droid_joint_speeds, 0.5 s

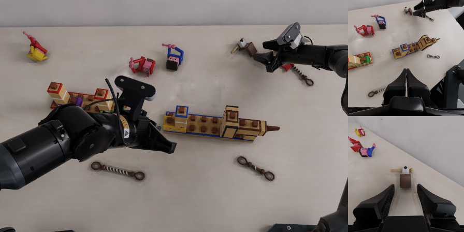R joints -25 148 -108 74 55 -113, 585 -295 34, 56 66 -50, 77 -64 1, 57. L joints -47 80 -52 -6 33 -13, 235 43 187, 38 -43 -82, -53 -83 19, 0. Camera -4 8 698, 47 -1 -88, -2 -100 0

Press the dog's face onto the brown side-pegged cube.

[0.07, 0.10, -0.13, 0.00, -0.03, 0.04, 0.42, 0.00, 0.00, 0.00, 0.00, 0.00, 0.00, 1.00]
